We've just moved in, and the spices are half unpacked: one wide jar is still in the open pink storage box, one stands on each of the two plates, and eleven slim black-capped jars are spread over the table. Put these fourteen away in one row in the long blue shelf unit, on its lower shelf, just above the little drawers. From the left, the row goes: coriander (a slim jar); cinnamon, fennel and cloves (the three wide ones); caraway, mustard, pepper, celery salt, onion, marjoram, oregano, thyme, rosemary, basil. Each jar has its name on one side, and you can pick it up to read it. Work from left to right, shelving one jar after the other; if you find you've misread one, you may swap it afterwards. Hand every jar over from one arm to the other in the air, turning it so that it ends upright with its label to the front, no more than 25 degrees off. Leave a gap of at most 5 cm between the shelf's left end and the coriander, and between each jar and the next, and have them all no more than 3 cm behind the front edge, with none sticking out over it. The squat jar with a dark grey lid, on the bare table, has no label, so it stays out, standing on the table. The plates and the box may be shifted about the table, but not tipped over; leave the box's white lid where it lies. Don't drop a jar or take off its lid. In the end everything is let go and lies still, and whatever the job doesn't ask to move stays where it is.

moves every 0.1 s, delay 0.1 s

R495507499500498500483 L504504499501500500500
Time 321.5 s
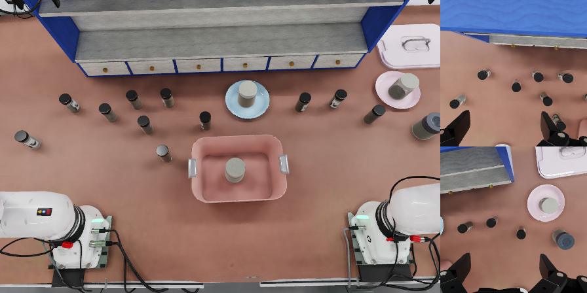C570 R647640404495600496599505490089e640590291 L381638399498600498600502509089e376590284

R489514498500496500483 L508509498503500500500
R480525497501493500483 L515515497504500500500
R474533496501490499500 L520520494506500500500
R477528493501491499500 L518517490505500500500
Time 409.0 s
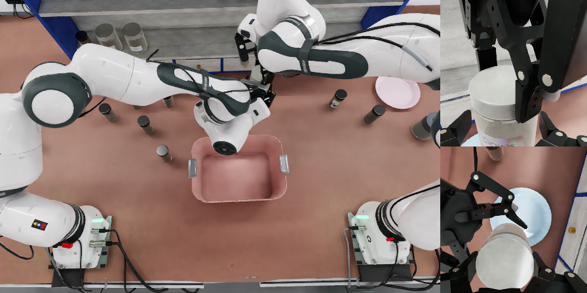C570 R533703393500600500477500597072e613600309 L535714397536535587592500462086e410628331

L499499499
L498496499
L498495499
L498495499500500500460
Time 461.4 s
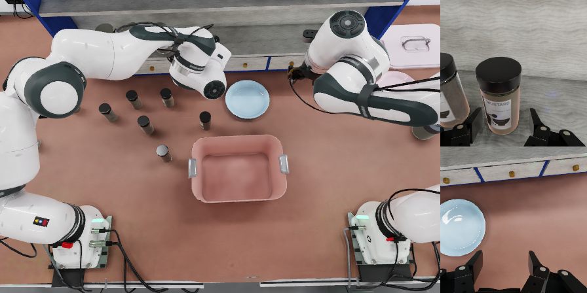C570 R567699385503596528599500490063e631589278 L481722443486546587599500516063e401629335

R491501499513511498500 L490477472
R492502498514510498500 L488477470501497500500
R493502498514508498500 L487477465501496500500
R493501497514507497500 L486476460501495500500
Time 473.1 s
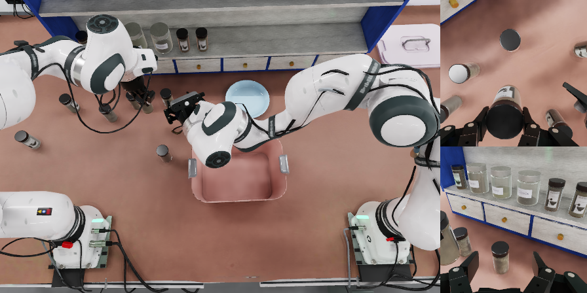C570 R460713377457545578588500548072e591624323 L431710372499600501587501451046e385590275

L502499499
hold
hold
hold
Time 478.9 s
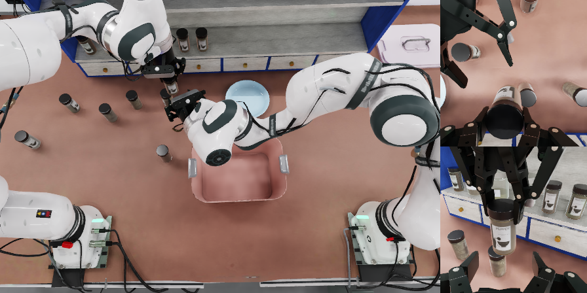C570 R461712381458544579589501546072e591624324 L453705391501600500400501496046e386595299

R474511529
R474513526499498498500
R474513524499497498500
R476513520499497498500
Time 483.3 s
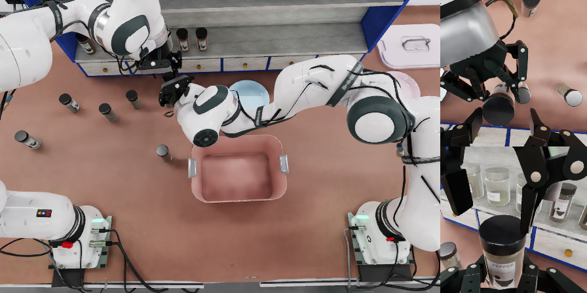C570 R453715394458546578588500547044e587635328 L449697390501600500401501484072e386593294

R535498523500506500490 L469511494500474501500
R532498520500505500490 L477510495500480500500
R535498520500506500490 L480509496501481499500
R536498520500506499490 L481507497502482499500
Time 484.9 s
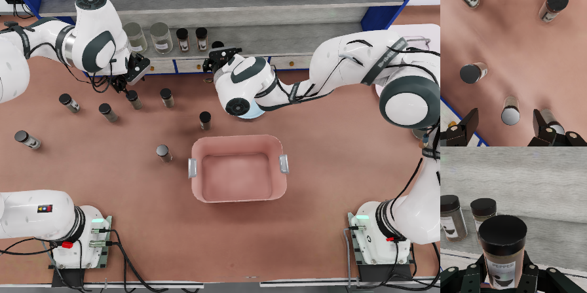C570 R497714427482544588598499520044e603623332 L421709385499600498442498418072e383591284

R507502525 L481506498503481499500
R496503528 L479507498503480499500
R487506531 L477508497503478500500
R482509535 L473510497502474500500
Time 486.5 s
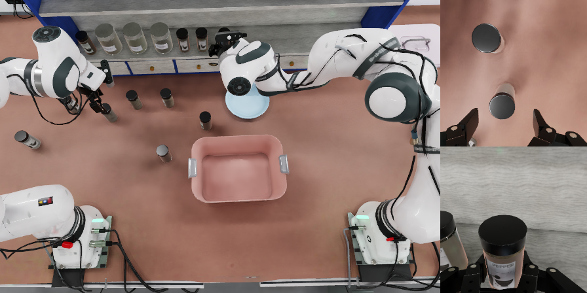C570 R501719445485546588599501516044e602633339 L387728377500600499537499407072e379590283

R485510506500497499490 L496517507501496501500
R484510506500497499490 L497516508
R484509506500497499490 L498516508501499501500
R484509506500497499490 L497515507
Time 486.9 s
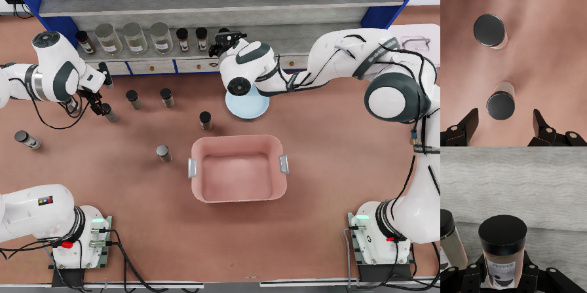C570 R501719445485546588599501516044e602633339 L386731377501600499541499409072e378591286

R485510506500497499490 L497515507501499502500
R485510506500497499490 L497514507
R487507507 L498511507
R489504508 L499508507
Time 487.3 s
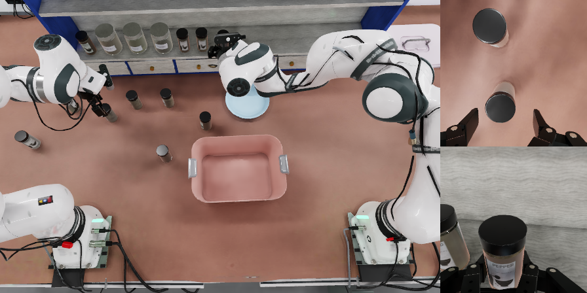C570 R499721444485546587599501517044e601634339 L386734377501600499542498409072e378591288

R490503507 L499506507
R491503507 L499505508
R492503506 L500504507
R494503505 L501503505
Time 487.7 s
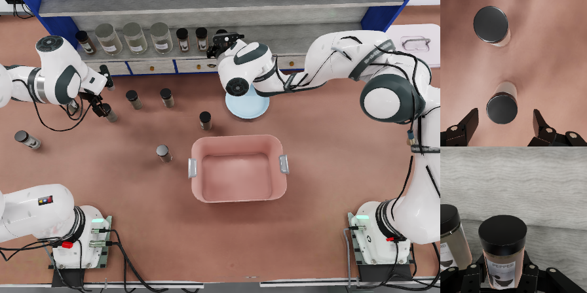C570 R498721445484546587598500518044e600636339 L385735378500600500542500409072e377591289

R496503503 L501502504
R498503501 L501500504
R499503500 L501499504
R500503500 L501498503
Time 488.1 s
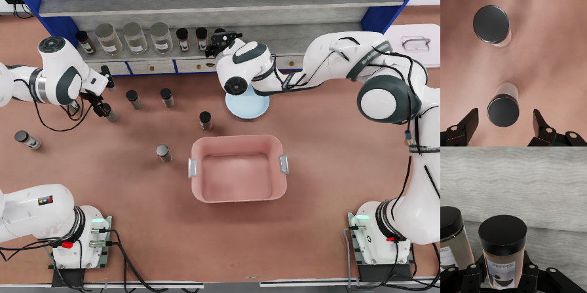C570 R497721446483546587598500518044e600637340 L385736378499600500542500409072e377592290

R500503500
R500503500
R500503500
R500502500 L500500498
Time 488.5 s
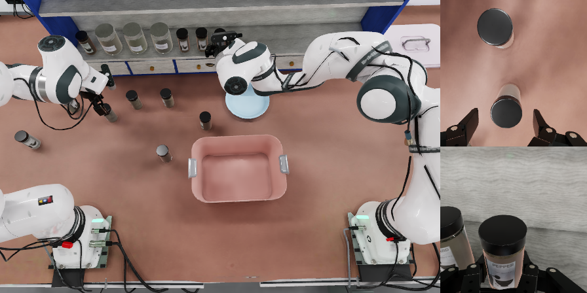C570 R497721446483546587598500518044e600637340 L385736379500600500542501409072e377592291

R500502500 L500500498
R500502499 L500500498
R500502499 L500500498
R500502499
R500502499
R500502500
R500502500
R500502500
R500502499 L500499500500477500500
R500502500 L500499500500455500500
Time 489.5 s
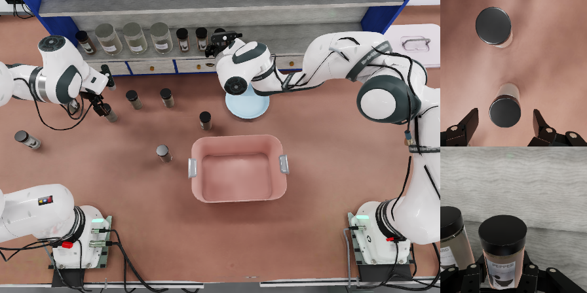C570 R497721446483546587598500518044e600637340 L385736379499600500546500411072e377592291

R500502499 L500499500500438500500
R500502499 L501499500500431500500
R500502500 L501499500500428500500
R500502500 L501499501500427500500
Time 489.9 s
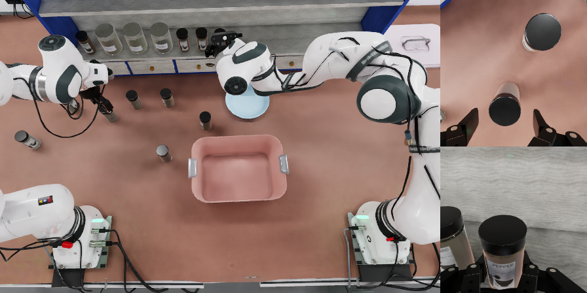C570 R497721446483546587598500518044e600637340 L385736378499600499592501461072e377592291

R500502500 L501499501501427499500
R500502500 L501500501501427499500
R500502500 L502500500501427499500
R500502499 L502500500501426498500
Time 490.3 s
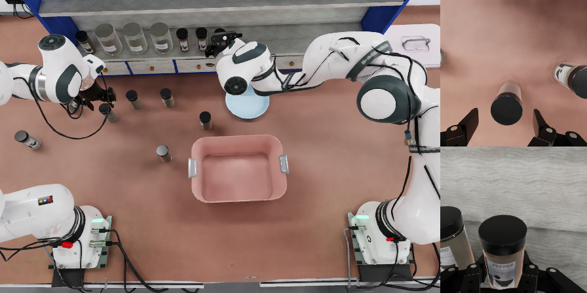C570 R497721446483546587598500518044e600637340 L385736378498600499593502537072e377592291

R500502500 L502500500501426498500
R500502500 L502500500501426498500
R500502499 L503500501501426498500
R500502499 L503500501501426497500
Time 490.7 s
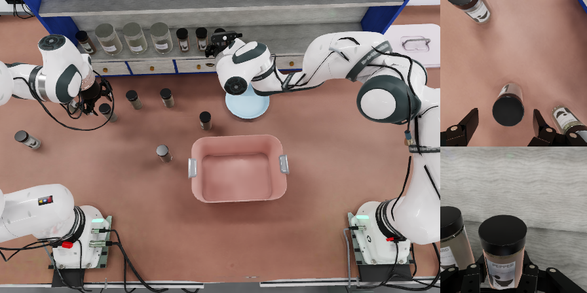C570 R497721446483546587598500518044e600637340 L385735378498600499540502592072e377592291

R500502500 L503500501502425497500
R500502500 L503500501502425497500
R500502499 L504500501502447497500
R500502500 L505500501502469497500
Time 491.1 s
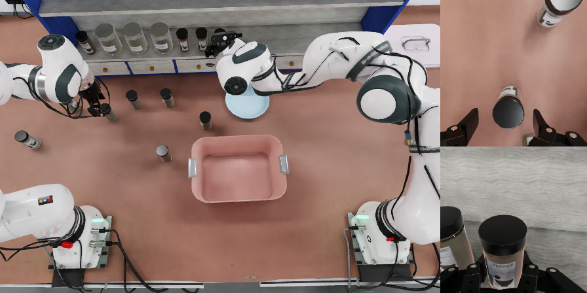C570 R497721446483546587598500518044e600637340 L384735378498600498469501595072e377592291

R500502499 L505500502502486497500
R500502499 L504500502502494497500
R500502499 L504500502502497497500
R500502500 L505500502502498497500
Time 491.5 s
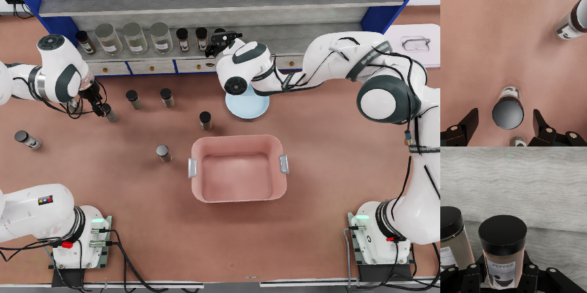C570 R497721446483546587598500519044e600637340 L385735379498600499459501591072e377592291

R500502500 L504500501
R500502500 L502501499
R500502500 L500501498
R500502499 L499501497
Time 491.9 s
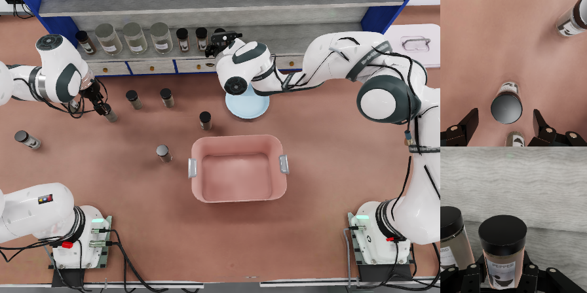C570 R497721446483546587598500519044e600637340 L386735380500600500457500590072e377592291

R500502500 L499501497
R500502499 L499500498
R500502499
R500502500
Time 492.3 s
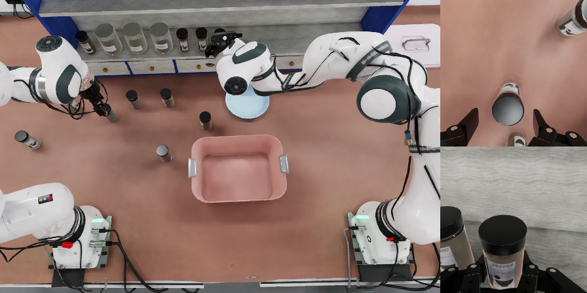C570 R497721446483546587598500519044e599637340 L386736379501600500458500591072e377592291

R500502499
R500502499
R500502499500500500519 L499505500
R500502499500500500519 L499510500
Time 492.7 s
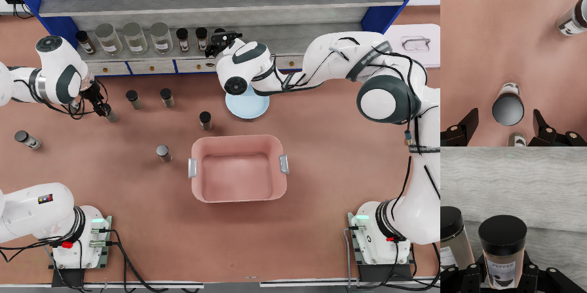C570 R497721446483546587598500519044e599638340 L386736379501600500458500591072e377592291

R502501500500500500519 L499514500
R504500500500500500515 L499517501
R505492499 L499517502
R506486498 L498516503
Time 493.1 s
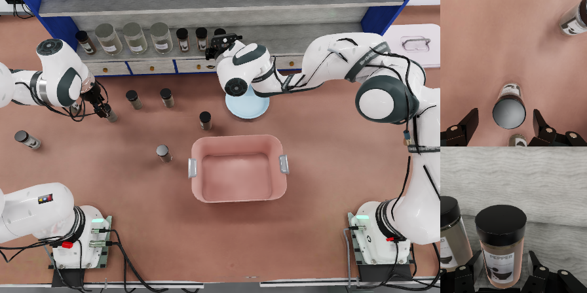C570 R497724446484547587598500519063e599638340 L386738378502600501458500591072e376592292

R508481494 L497512503
R509479490 L497509503
R510477486 L497506503
R511475481 L497505503
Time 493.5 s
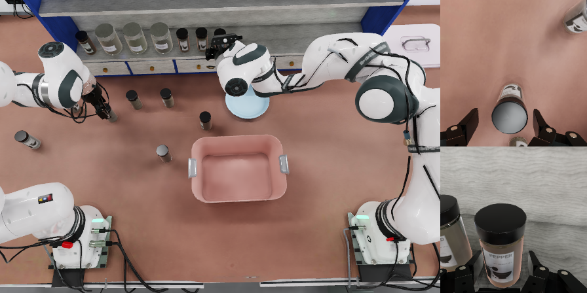C570 R497724445483547587598500519063e599638340 L386740378502600500458501591072e375593294

R513475478 L496504504
R514476477 L496504504
R515478479 L497504503
R516479481 L499503503
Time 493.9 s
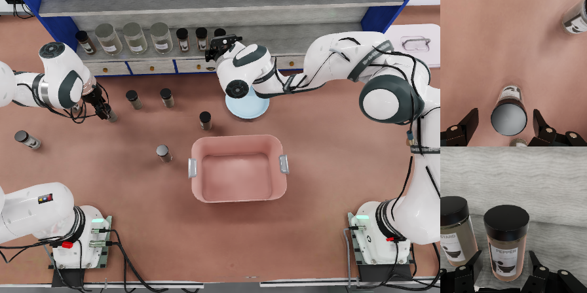C570 R497722442482547586598499521063e600635339 L385741378501600500459500591072e375593295

R516480482502503501500 L500502504
R517481482502503501500 L500500504
R517481482502503501500 L500499503
R516481484502503501500 L501499501
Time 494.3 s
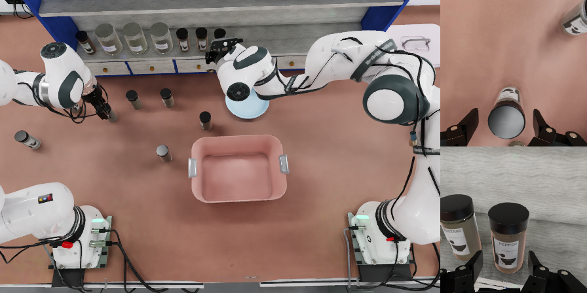C570 R497721439482547586598499521063e600632337 L385742379501600500458500591072e374593296

R516481487502503501500
R515481490502503501500
R515482491502503502500
R515482492502503502500
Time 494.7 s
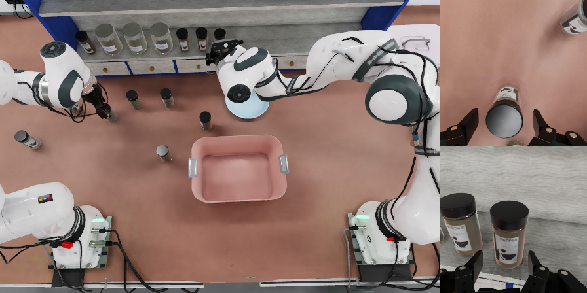C570 R497721438482547586598499521063e601630337 L385742379501600500458500591072e374593296

R515483492502503502500
R513485492
R510490491
R507496491
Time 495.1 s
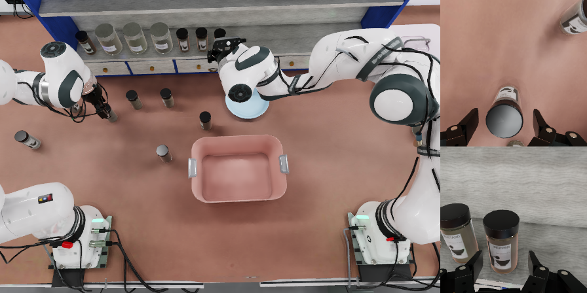C570 R500716438483545588598501518063e602628335 L385742379501600500458500591072e374593296

R503502492
R500505495
R498505499
R497503501
